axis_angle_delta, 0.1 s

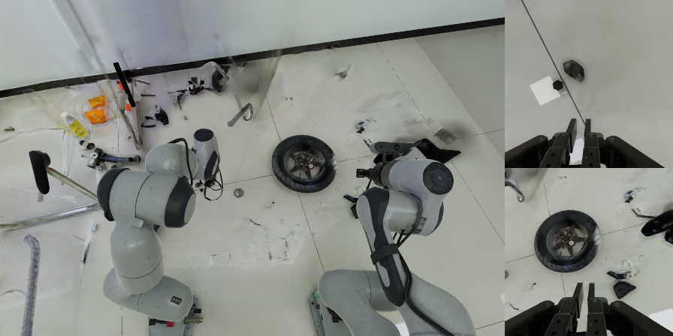R 353 -370 396, 49 1 -87, -4 -100 -3, 10. L 497 177 45, -1 0 -100, 98 -22 -1, 14. Camera -99 34 1256, 48 -3 -88, -1 -100 2

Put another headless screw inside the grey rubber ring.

right position: 0.0 0.0 0.0; gripper: 1.0
left position: 0.4 3.4 0.0; rotation: 0.06 -0.07 1.00 8.4; gripper: 1.5
